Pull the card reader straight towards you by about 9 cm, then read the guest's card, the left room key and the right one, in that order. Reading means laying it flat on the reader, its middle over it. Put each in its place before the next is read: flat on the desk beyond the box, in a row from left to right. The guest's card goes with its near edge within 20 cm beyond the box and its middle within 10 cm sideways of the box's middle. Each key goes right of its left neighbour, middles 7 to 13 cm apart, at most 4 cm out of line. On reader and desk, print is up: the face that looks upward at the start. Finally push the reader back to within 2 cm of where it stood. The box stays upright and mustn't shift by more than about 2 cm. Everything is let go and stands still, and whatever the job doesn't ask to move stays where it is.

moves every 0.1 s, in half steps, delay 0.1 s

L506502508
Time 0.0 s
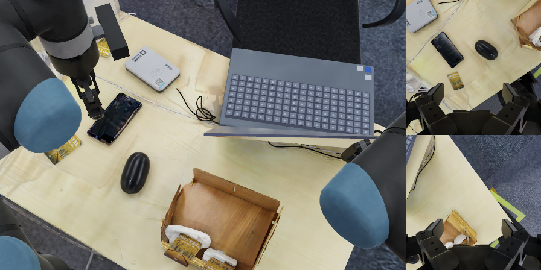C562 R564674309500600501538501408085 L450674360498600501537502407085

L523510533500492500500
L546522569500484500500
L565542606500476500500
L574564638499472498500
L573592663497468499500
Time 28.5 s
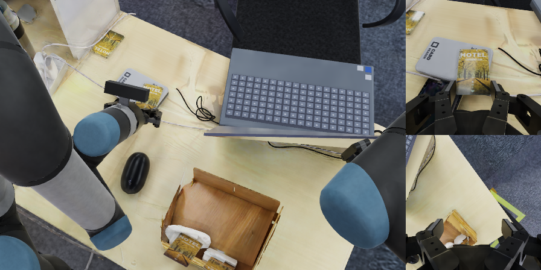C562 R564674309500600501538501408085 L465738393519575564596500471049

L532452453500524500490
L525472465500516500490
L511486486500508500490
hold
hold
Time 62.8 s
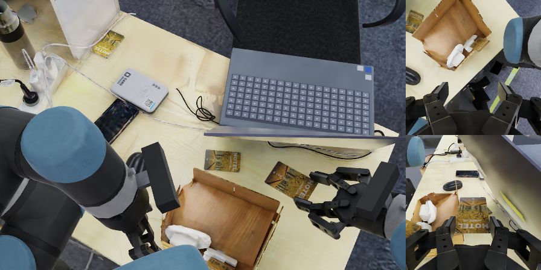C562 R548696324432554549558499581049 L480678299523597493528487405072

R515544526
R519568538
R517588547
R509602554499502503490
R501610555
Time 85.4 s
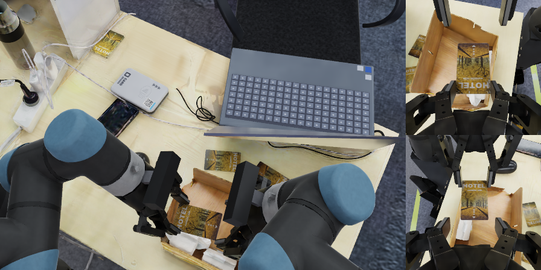C562 R510697308453587513527500596066 L489706314548587486473500404049

hold
hold
R492520506
R475554513
R464570513501498502500
R475546508
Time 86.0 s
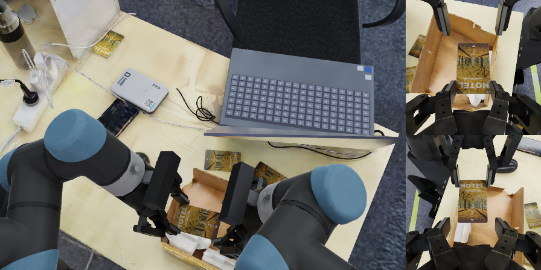C562 R507702310453587513527500596066 L489706314548587486473500404049

R490516503
hold
hold
hold
R499502498500500500476
R499500498500500500476
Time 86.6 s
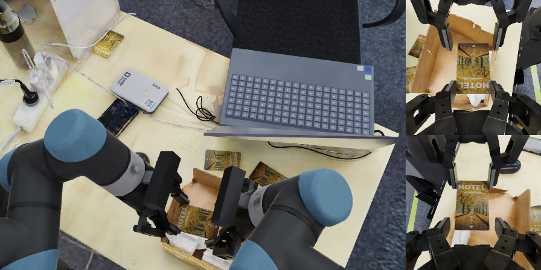C562 R505706311452587513527500596065 L489706314548587486473500404049

R499500498500500500477
R500500500500500500493
R500500500500500500493
R500500500500500500493
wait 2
L500498500500500500523
L500498500500500500523
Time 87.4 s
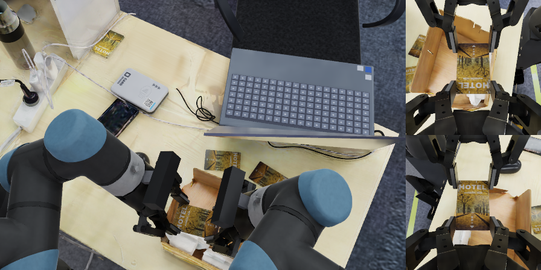C562 R505706310452587513527500596050 L489706314548587486473500404049

L500498500500500500523
L500498500502500499514
L488488504
L478478509
L474452524500500500468
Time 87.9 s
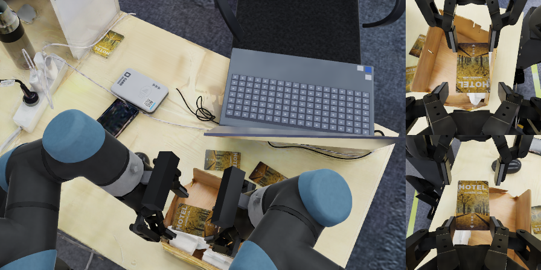C562 R505706310452587513527500596049 L488705314548587486473500404072

L479432535500500500468
L495414547500500500468
L506410553499500498483
L512426546
L508444534
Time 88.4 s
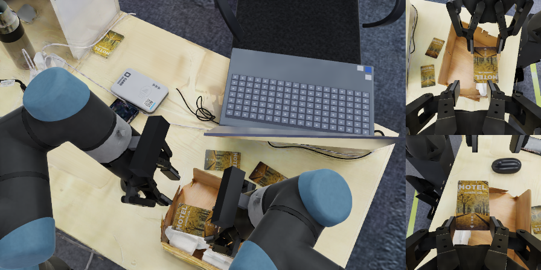C562 R505706310452587513527500596049 L486689323548587486472500404040

L504474516
L502488508
hold
hold
R517490503499508498490
R533480504499514498490
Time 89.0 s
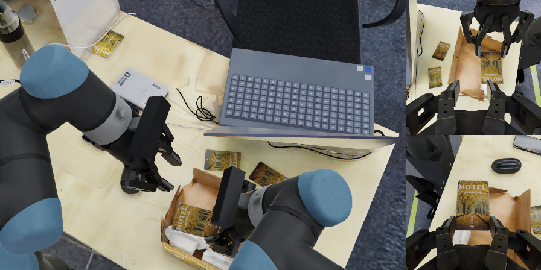C562 R505706310452587513527500596049 L486684326548586486472500404040

R562460507498526496490
R578448508497532495490
R575450507497530495490
R559460506498524496490
R529480504499512498490
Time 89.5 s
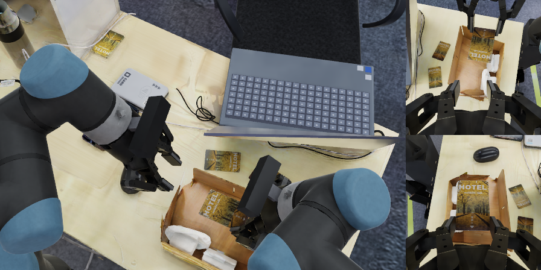C562 R519697312458589520545500589049 L486684326548586486472500404040

R513490503
hold
hold
hold
R538506521505502502490
R624526559517508503490
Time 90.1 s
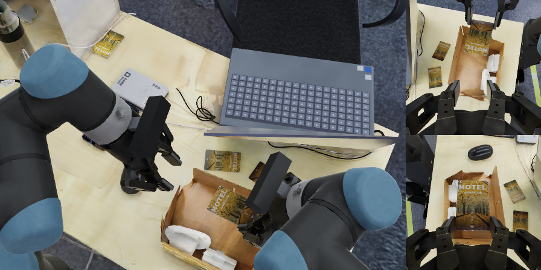C562 R522695312460589522548500588049 L486684326548586486472500404040

R704550581529514504490
R697552562528514502490
R610532528514506502490
R532510506
hold
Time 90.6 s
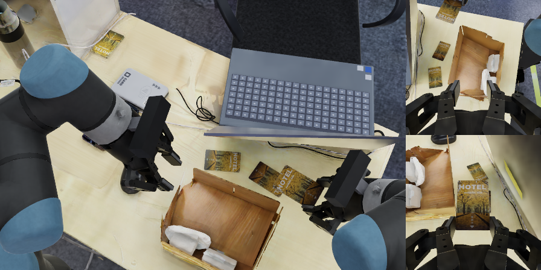C562 R553703324460584538555488583049 L486684326548586486472500404040

hold
hold
R506508504
R522532509495502498490
R545566518490504498490
R558602522486504498490
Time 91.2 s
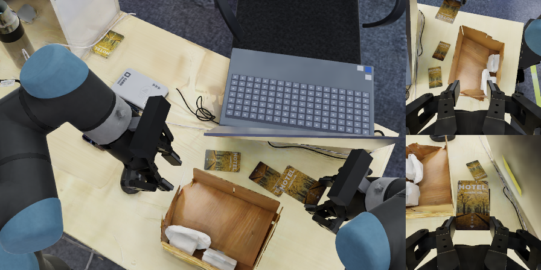C562 R556706325461585537555489583049 L486684326548586486472500404040

R561624523484504499490
R553634520483504497490
R542630517483504497490
R530610510487504497490
R515576504491504500490
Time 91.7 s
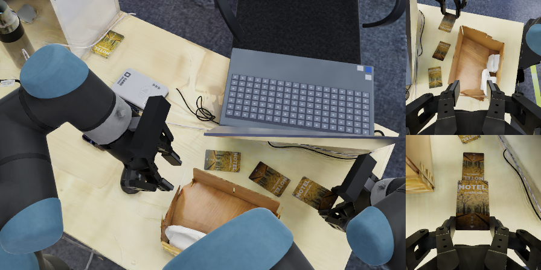C562 R568733330464589528557498582049 L486684326548586486472500404040

R504536500
R497512499
R497502499
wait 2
R495510503
R491520504
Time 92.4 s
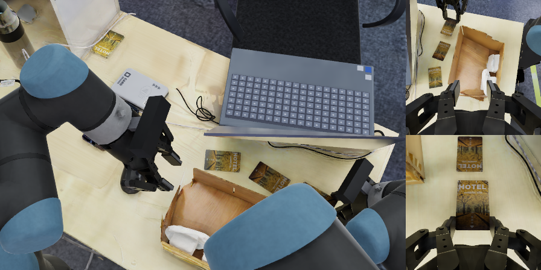C562 R570740330465590526559500581049 L486684326548586486472500404040

R491522504
R495514503
R496506502
hold
R498500501500500500517
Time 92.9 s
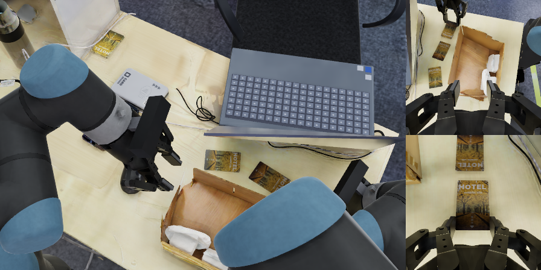C562 R568743331465590525559500581049 L486684326548586486472500404040

R500500500500500500517
R500500500500500500517
R500500500500500500507
R505486497
R510472493
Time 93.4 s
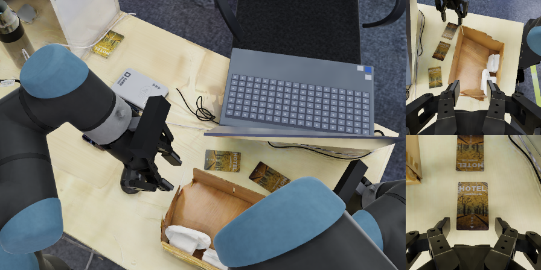C562 R568743331464590525559500581066 L486684326548586486472500404040

R513442487
R512422480
R504404478499500498514
R498402479499500498514
R496422484501500497513
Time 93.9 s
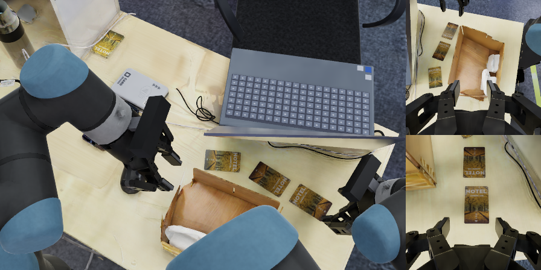C562 R569729327464590525559501581073 L486684326548586486472500404040

R500442487
R502472495
R504484498
R504496500
R504496500
